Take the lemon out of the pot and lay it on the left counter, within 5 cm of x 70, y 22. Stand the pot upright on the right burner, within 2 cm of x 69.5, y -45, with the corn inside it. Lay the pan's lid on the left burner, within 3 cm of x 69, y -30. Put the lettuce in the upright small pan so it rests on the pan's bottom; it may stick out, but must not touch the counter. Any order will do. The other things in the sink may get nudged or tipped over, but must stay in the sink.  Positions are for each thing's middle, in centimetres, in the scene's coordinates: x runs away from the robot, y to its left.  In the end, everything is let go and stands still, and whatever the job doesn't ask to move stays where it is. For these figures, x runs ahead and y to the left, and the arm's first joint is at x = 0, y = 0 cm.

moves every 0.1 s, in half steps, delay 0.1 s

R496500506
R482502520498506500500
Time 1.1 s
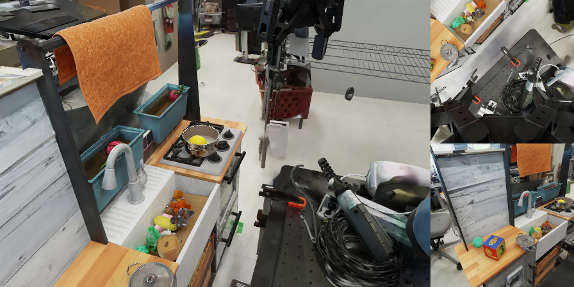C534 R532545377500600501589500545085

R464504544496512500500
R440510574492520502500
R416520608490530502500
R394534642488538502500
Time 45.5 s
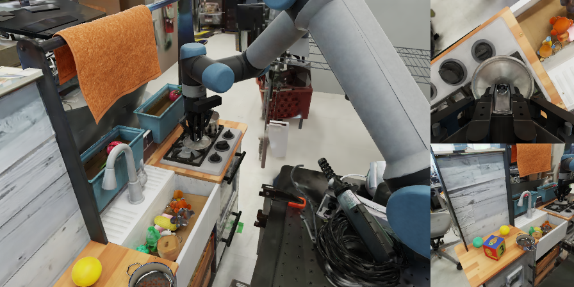C534 R483643474501600500422500438017

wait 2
R492506502
R484512508
R480514508
R474520510
R470524512
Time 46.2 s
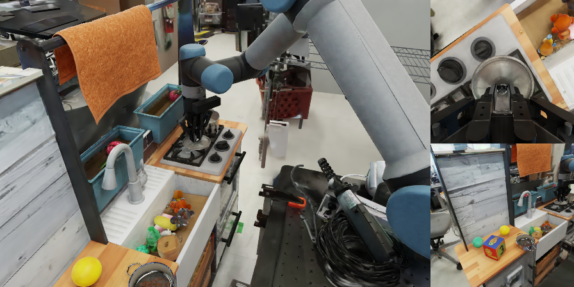C534 R482645475501600500421500438017

R470522508
R466526506
R464528506
R466524502
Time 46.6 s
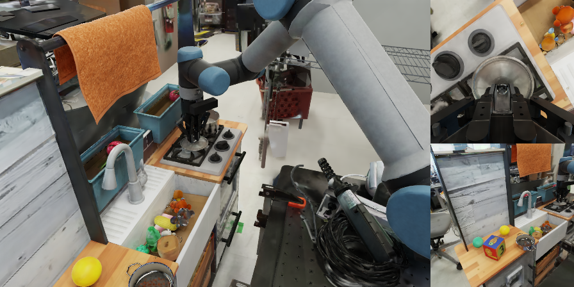C534 R480647478501600500421500439017

R468530500
R472534498
R476532496
R480524492
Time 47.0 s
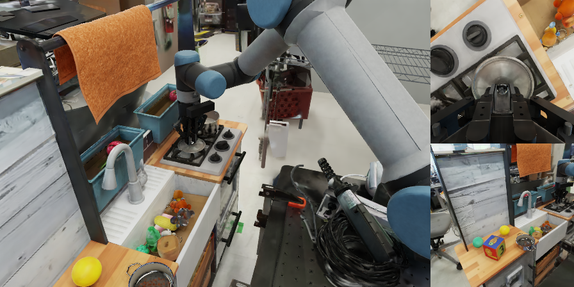C534 R478651479501600500421500439017

R484516492
R486508490
R486504490
R486502490500498500517
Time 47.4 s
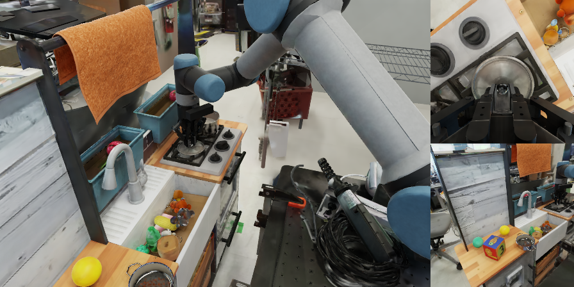C534 R477653480501600500421500439017

R486500490500498500517
R488500490500498500517
R490498492500498500517
R504472484500492500540
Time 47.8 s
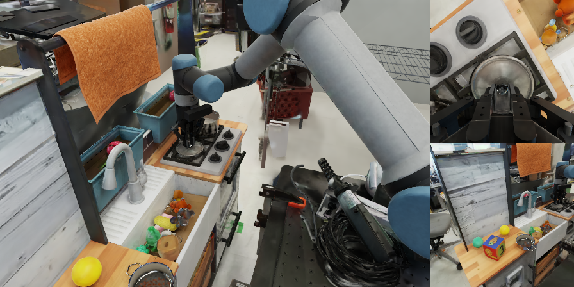C534 R476653479501600500421500438025

R518444478500488500530
R538426462500478500528
R556416448500470500528
R550434456500474500520
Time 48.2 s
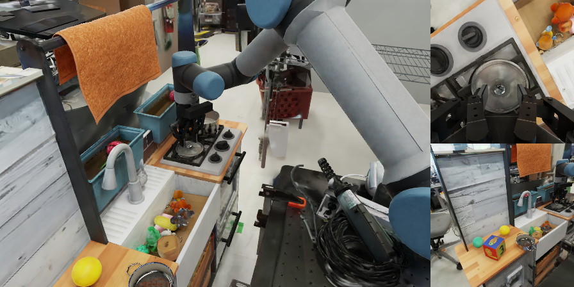C534 R477649476501600500425500434049

R540452470500482500506
R530470486500490500500
R520482498
R516488504
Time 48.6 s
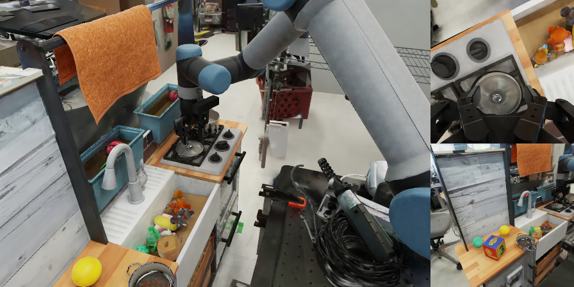C534 R481643471501600500431500427062

R514490506
R514492508
R512494510
R508498508
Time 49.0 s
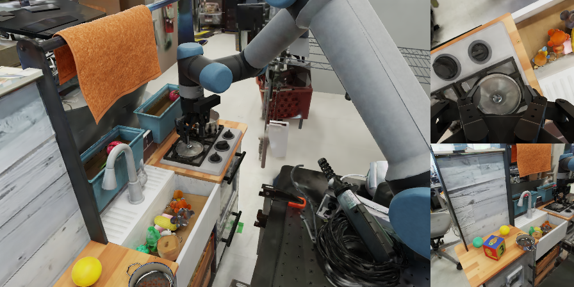C534 R482642470501600500432500427062

R504500506
R502502504
hold
hold
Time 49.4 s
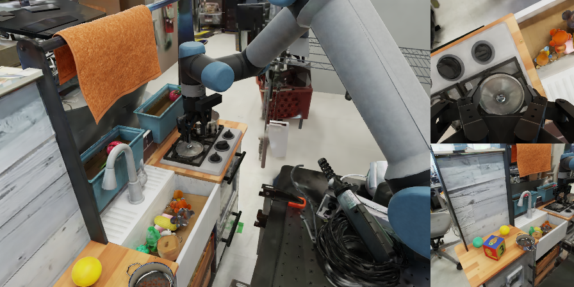C534 R483642471501600500431500427062

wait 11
R476508468500494500500
R426530388500482500500
R368560274500466500500
R378558284500468500500
R406548322500474500500
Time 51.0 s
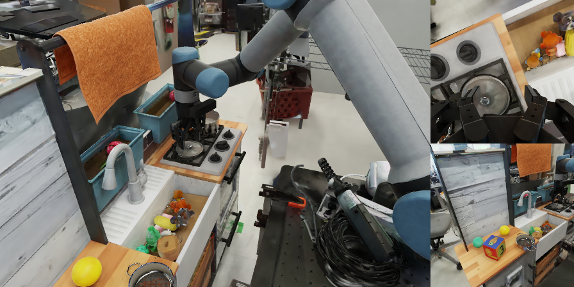C534 R475645461501600500436500424062

R396562256500464500500
R424548306500472500500
R410566222500460500500
R434552276498468500500
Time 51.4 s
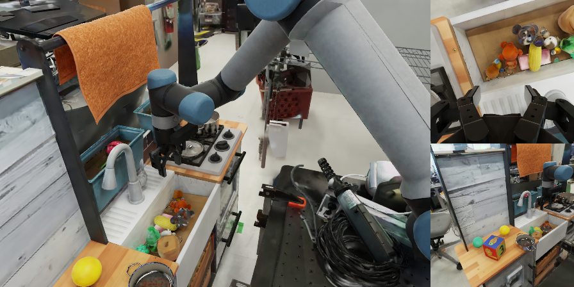C534 R463651437500600501446501416062

R440560238498464500500
R460544302498472500500
R472540320500476500500
R484528374500484500500
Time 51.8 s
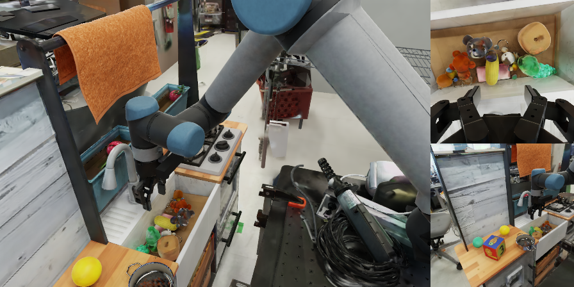C534 R456657412500600500457500410062

R492518416500488498500
R498512448500494498500
R500506470
R502504480
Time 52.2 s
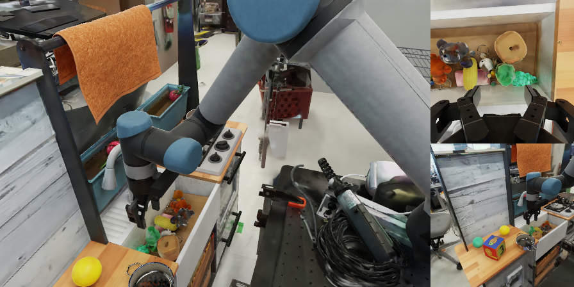C534 R453660399500600501462501407062

R502504486
R504504488
R502502492
R502502496
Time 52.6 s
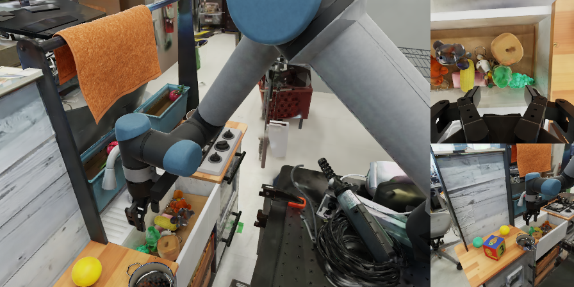C534 R453660397500600501463501407062

hold
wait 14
R500510504
R502522504
R502524504
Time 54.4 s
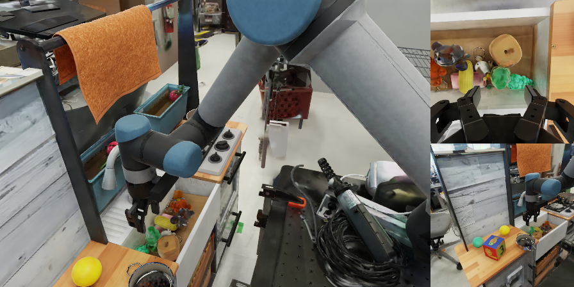C534 R454660396501600501463501407062

R502532506
R502536506
R502532506
R502536506
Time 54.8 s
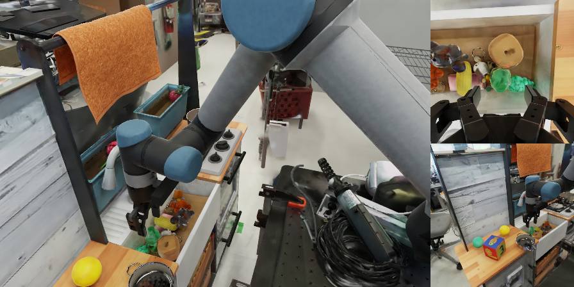C534 R454664396501600501463501407062

R502540506
R502534506
R502536506
R502538504
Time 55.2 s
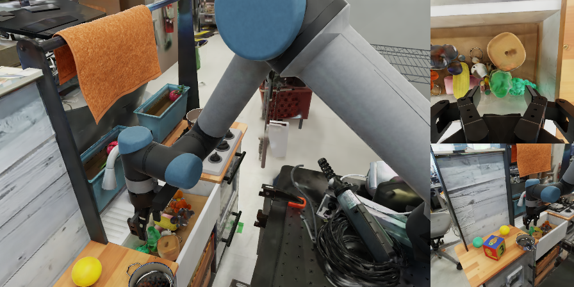C534 R454669396501600501463501407062

R502532504
R502536504
R502540504
R502534504
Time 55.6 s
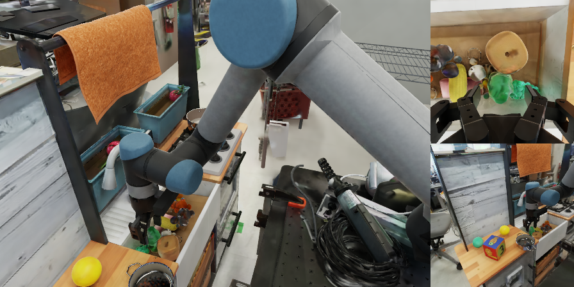C534 R454673396501600501463501407062

R502524504
R502514504
R502508506500500500460
R502504506500500500460
